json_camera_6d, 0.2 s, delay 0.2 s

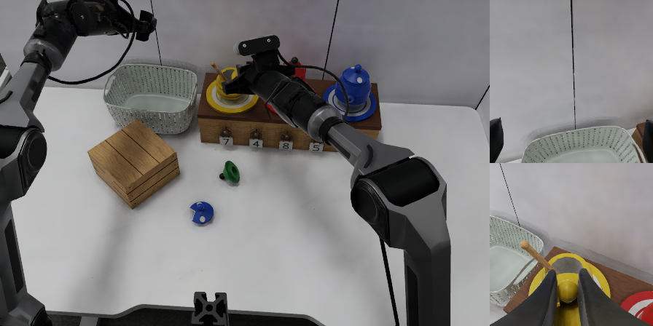R 1 -191 973, -37 -41 83, 92 -31 25, 14. L -236 -294 973, 24 -29 93, 95 28 -16, 99. Camera 891, 0 -61 -79
{"right": {"position": [0.001, -0.191, 0.973], "rotation": [-0.152, -0.856, -0.493, 0.916, -0.309, 0.255], "gripper": 0.014}, "left": {"position": [-0.236, -0.294, 0.973], "rotation": [0.215, -0.914, -0.345, 0.946, 0.283, -0.159], "gripper": 0.099}}

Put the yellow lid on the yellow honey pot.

{"right": {"position": [-0.005, -0.195, 0.973], "rotation": [-0.162, -0.859, -0.486, 0.923, -0.306, 0.234], "gripper": 0.000}, "left": {"position": [-0.236, -0.294, 0.973], "rotation": [0.215, -0.914, -0.345, 0.945, 0.283, -0.161], "gripper": 0.100}}
